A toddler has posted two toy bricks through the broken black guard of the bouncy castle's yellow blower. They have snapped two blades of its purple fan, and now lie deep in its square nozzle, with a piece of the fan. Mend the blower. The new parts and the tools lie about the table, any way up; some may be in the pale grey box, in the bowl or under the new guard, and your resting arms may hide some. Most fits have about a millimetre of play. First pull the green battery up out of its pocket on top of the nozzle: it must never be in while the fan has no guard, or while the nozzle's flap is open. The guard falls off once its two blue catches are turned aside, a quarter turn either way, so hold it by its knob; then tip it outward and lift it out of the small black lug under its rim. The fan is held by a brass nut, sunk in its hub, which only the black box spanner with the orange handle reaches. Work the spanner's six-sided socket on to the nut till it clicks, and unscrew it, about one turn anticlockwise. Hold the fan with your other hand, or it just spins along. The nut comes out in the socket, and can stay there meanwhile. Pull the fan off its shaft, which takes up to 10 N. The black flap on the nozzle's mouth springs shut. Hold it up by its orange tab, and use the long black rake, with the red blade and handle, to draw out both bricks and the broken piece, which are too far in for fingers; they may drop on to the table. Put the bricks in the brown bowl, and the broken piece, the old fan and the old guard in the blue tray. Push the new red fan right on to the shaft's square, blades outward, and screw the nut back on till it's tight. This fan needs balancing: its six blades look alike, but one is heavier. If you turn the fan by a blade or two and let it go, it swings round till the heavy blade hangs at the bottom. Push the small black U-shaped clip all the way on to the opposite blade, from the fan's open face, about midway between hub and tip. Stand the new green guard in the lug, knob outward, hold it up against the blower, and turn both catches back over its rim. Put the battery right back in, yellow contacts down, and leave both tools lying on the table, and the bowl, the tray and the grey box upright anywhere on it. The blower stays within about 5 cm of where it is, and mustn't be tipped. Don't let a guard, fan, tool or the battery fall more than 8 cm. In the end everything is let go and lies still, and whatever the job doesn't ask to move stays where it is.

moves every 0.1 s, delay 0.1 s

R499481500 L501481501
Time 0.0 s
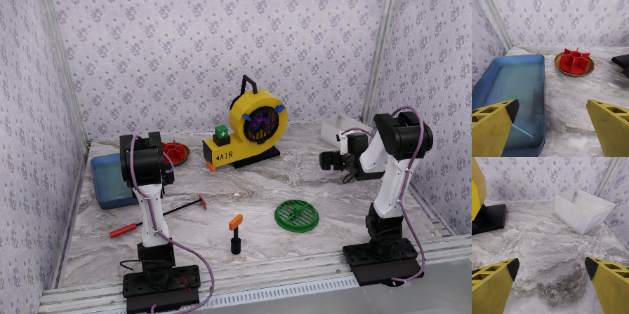C536 R586716552489545589599498513093 L427714527481543588598500521093

R498461499501499499500 L502462501500502500500
R483449498506496495500 L510450508501509502500
R467444499512491491500 L517444516502516503500
R457463494512489487488 L525465517498522504500
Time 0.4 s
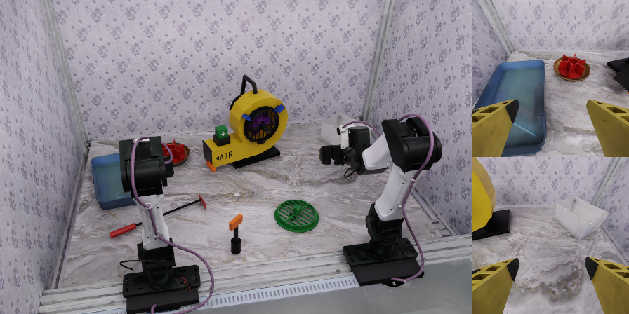C536 R583706551487542590599497516093 L427704528483542589598500519093

R460477492511490484488 L529483513495525504500
R474481496510494487493 L526491508496522503500
R475477497513495487490 L526489510497523503490
R472472497516494487490 L527486513498524504490
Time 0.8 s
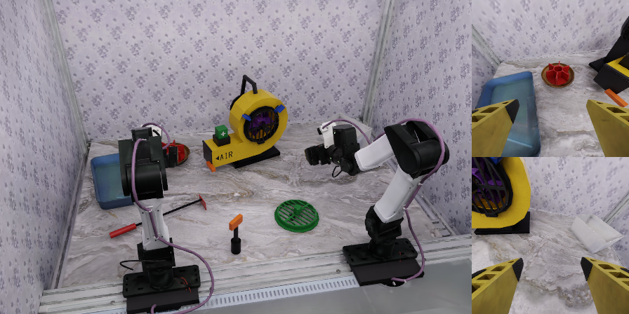C536 R569702547479538590594481530077 L434698532500545589600503498089

R474471498517494490495 L523486513499521504495
R470470497518493490490 L524485513499522504495
R470471497518493489490 L526487512499524503495
R474476498515495490495 L524487511499522503500
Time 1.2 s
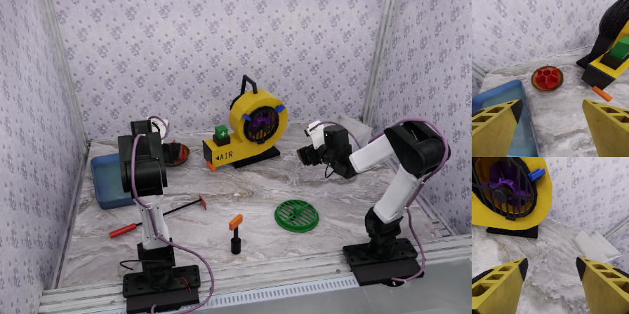C536 R559697545474530592588468536065 L439695536513547587598506482081

R469477497516493489490 L526486511499523503494
R468474498517493489490 L527486510499524503494
R470473499516494491495 L525488509499521503500
R467468499517493492490 L526488508499522502495
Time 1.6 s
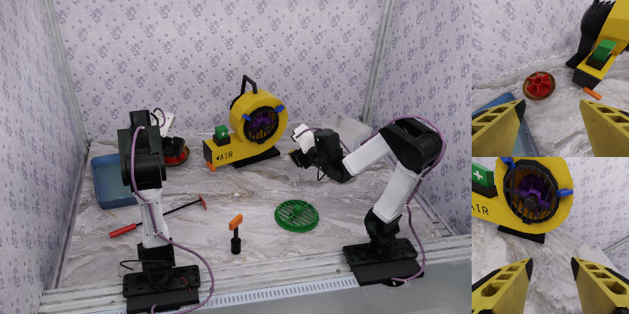C536 R547697541466526591577452542053 L444691541528549583592509463074

R464462500519492492491 L528489508498524502495
R466463501518493494495 L527489507499522502500
R463462500518492493490 L528488507499523502494
R462463499519492492490 L530488505498525502494
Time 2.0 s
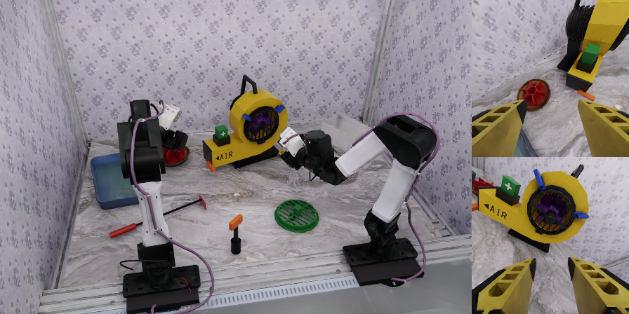C536 R537693538460520589566439543039 L449689544540551576584512448067

R465465500517493494495 L527489505498523501500
R463465499517492494492 L528489504498523501494
R461465498517492493492 L529491502497524501495
R464466499516492494500 L527492502497522501500
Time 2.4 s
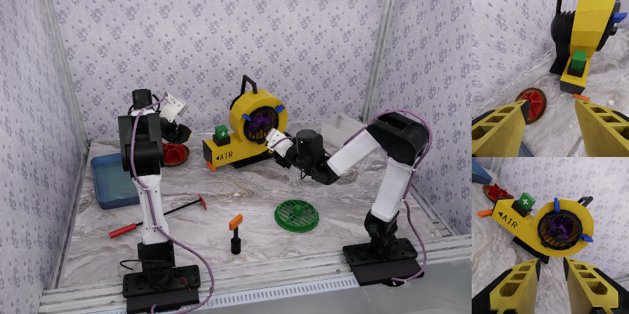C536 R526689536452514586554427542027 L455685549552553567573514433059

R466470511514496496500 L528492501497523501500
R471474523511499499500 L528494499496522500500
R472477528509500500500 L528494499496522500500
R481478520508500502500 L523497495496517498500
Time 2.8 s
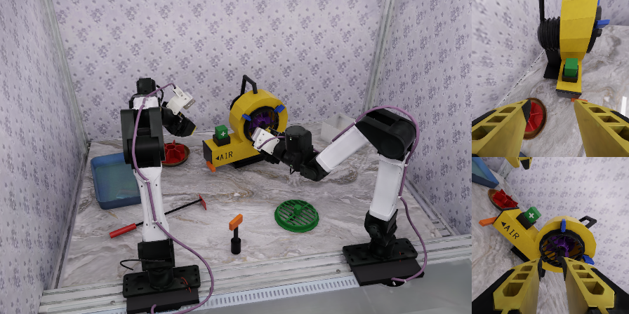C536 R516686540449511585547420538027 L461682554560556557559516421059

R489479511507500503500 L522502494496513497500
R496482507505501504500 L522506495496510497500
R496482506505501505500 L523505499497509497500
R496482506505501505500 L522503501498507496500
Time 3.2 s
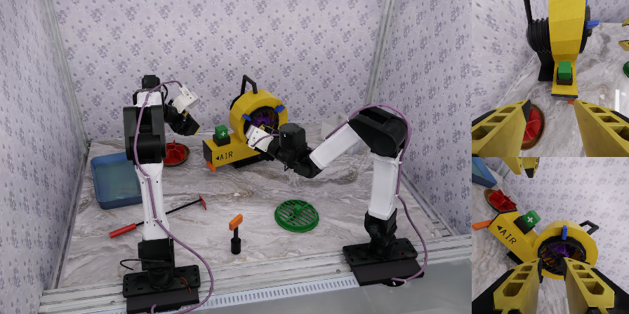C536 R514685541449510585546419537027 L465685554564558550553514416059

R496482506505500505500 L518501501499506496500
R496482506505500505500 L515500501500505496500
R496481506505500505500 L514499503500505496500
R496482506504501505500 L514499504500505497500
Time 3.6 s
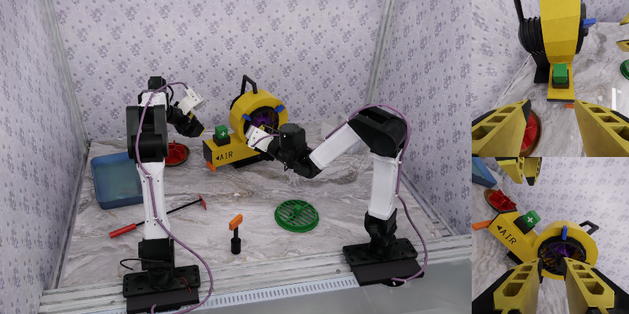C536 R514685541449510585546419537027 L468686554565559547550513415059

R496482506504501505500 L514499505501505497500
R497482506504501505500 L512497504501504497500
R496483505504500505500 L509495503501503497500
R496483505504500505500 L507494503502503497500
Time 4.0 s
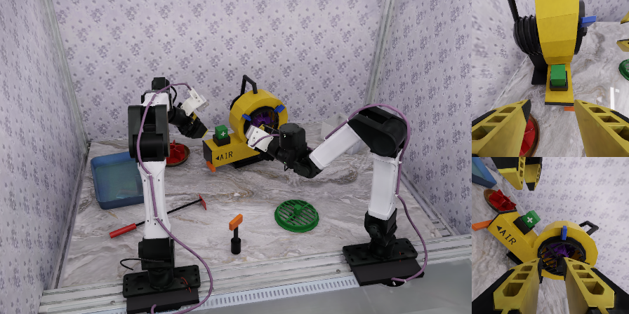C536 R514685541449510585546419537027 L471688554566559546549512414059

R496483506504500505500 L506494503502503497500
R496482506504500505500 L506494503502503497500
R497483506504501505500 L506494503502503497500
R497483506504501505500 L506494503502503497500
R497482506504501505500 L506494503501503497500
R496483505504500505500 L506494503501503497500
R496482505504500505500 L505495501501502497500
R496482505504500505500 L505497498500502497500
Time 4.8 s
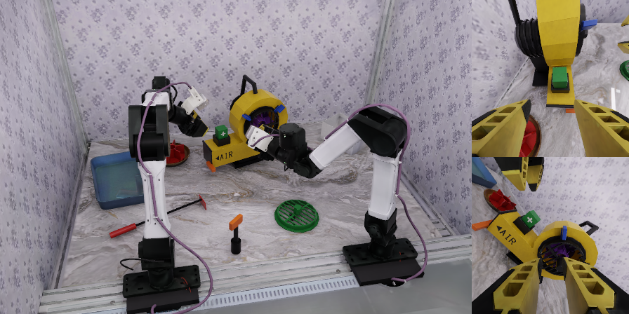C536 R514685541449510585546419537027 L471687556567558546548513413059

R496483506504500505500 L504498498500502497500
R497483506504501505500 L504498498
R497483506504501505500 L504498498
R497483506504501505500 L504499498
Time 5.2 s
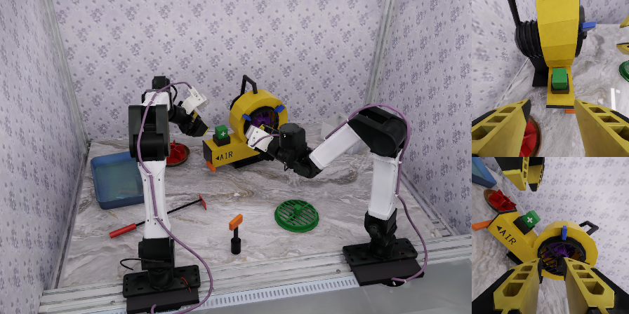C536 R514685541449510585546419537027 L471687556567558546548513413059

R496482505504500505500 L503499498
R496483505504500505500 L503499498
R496482506504500505500 L503499498
R496483506504500505500 L503499498
R497483506504501505500 L503499498
R497483506504501505500 L503499498
R497483506504501505500 L503499498
R496482505504500505500 L503499499
R496482505504500505500 L502500499
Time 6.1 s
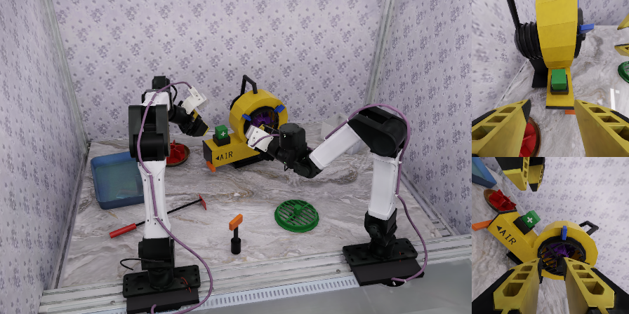C536 R514685541449510585546419537027 L472686555569557545547512413059

R496483506504500505500
R497483506504500505500
R497483506504501505500
R497483506504501505500
R497482506504501505500
R496483506504500505500
R496483505504500505500
R496483506504500505500
R497483506504501505500
R497482506504501505500
R497483506504501505500
R496483505504500505500
R496483505504500505500
R496483505504500505500
R496482506504500505500
R497483506504500505500
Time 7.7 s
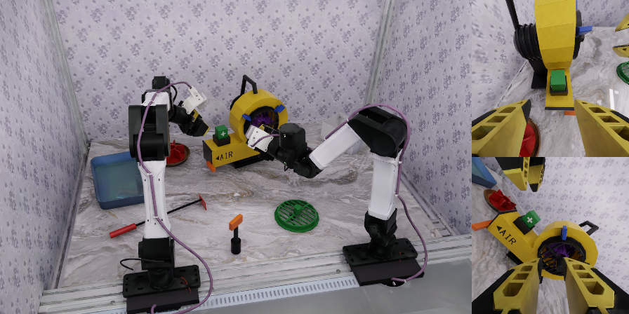C536 R514685542449510585546419537027 L472686555569556545547512413059

R497484505504501504500
R498487505503501504500
R495486513504502504500 L509507502497500499500
R491485522504502504500 L519514505494500498500
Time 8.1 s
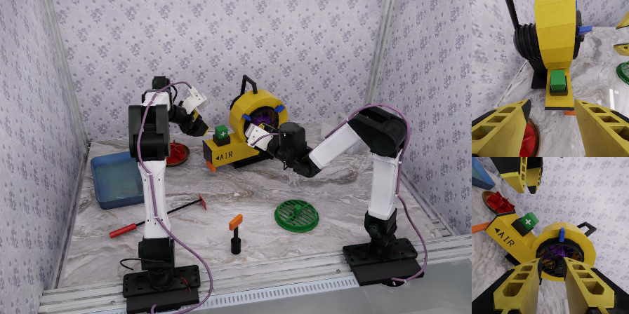C536 R513684542449508585547419536027 L472686555569556545547512413059

R489484528505503505500 L525519508492500497500
R491484528505503505500 L524517509492500497500
R493485521504503504500 L514507510495498498500
R494486517504502504500 L508499511498497499500
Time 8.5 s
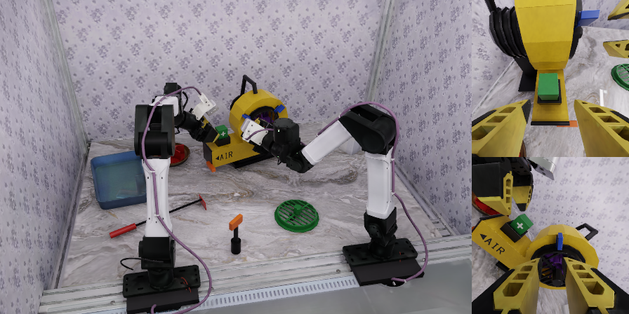C536 R510683550451506587549420533027 L481695556572559536545500411059

R494487515504502503500 L506496511499497499500
R495490516503502503500 L507497511
R497491513503502503500 L505499509499499500500
R498490512503502503500 L504499509
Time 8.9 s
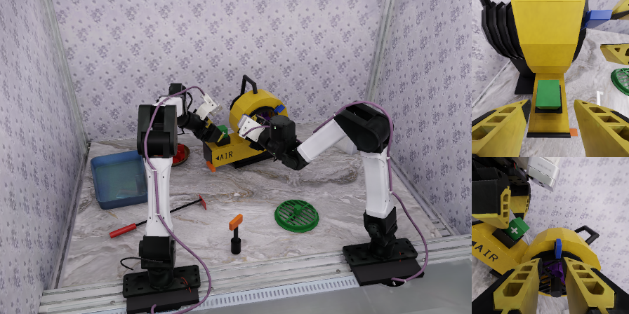C536 R508682553452505588550420532027 L484696558573558535545498411059

R498490511503501503500 L503498509499498500500
R497490512503501503500 L503499507
R497490512503501503500 L504500506498499500500
R497491511503502503500 L504500507
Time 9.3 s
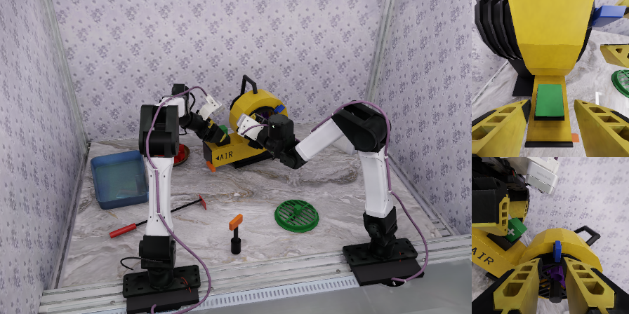C536 R508681555453504588551420531027 L486698559574558535545496411059

R498491509503501502500 L502498506
R499491507503501502500 L500497503
R500491506503501502500 L498495503
R500491506502501503500 L498495503
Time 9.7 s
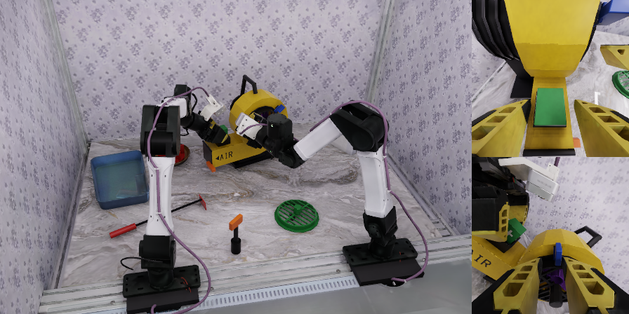C536 R507681555453504588551420531027 L487698560574558534545495411059

R500491506502501503500 L498496503
R500491506502501503500 L498497502
R500491506502501503500 L498498502
R500491506502501503500 L498498501
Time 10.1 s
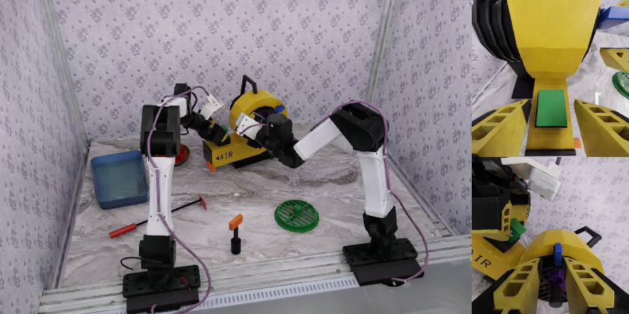C536 R507681556453504588551420531027 L487697560574558535545496411059

R500492505502501502500 L498498501
R500496503 L498498501
R500498501 L498498501
L498498501
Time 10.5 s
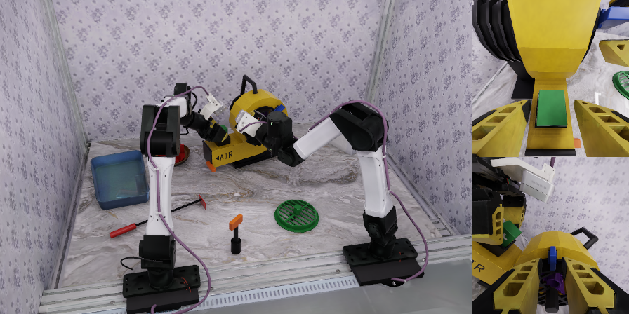C536 R507680557453502588552420529027 L487697560574558535545496411059

L498498501
L498499501
L498500501
L498501500
L498502499
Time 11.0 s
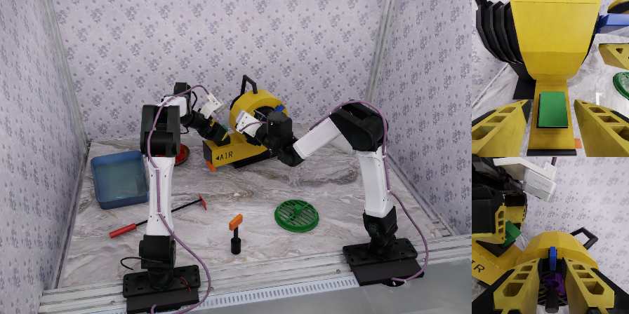C536 R507679557453501588553420529027 L487696561574557535545497411059

L498503499
L498503499
L498503499
L498503499
L498503499
L498503499
L498503499
L498503499
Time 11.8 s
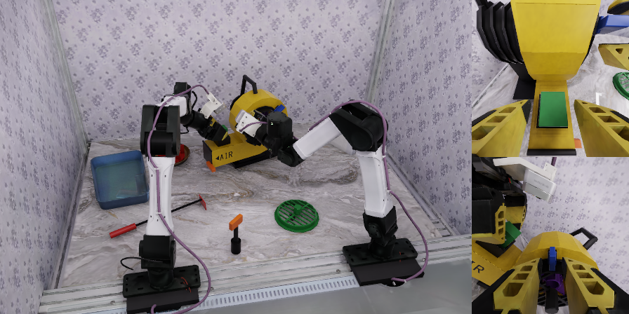C536 R507679557453501588553420529027 L487697561574558535545496411059

L498502500
L498502500
hold
hold
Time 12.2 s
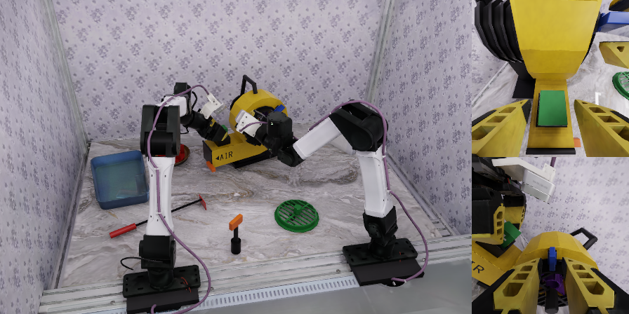C536 R507679557453501588553420529027 L487697560573558535545496411059

R500500500500500500473 L499501500500499501460
R500500500500500500473 L499501500500499501460
R500500500500500500490 L499501500500499500460
R500500500500500500493 L499500500500500500471
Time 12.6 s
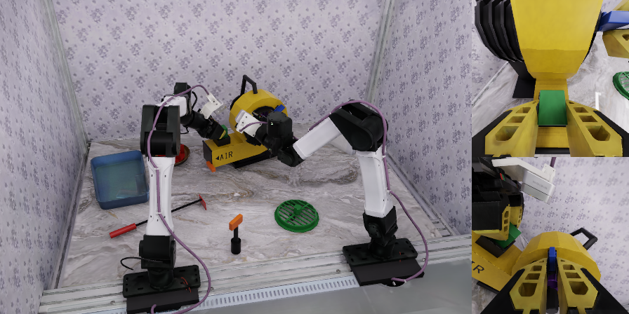C536 R507679557453501588553420529008 L487697560573558535546496411030

R500500500500500500493 L499500500500500500471
R500500500500500500493 L499500500500500500471
L499496500
L499491500
L500487500
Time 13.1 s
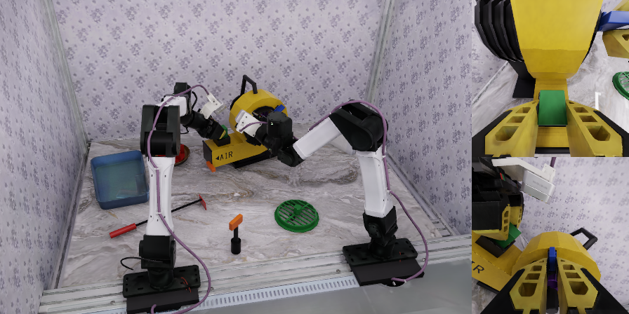C536 R507679557453501588553420529008 L487697560573559535546495411030

L500483500
L500482500
L500481500
L500479500
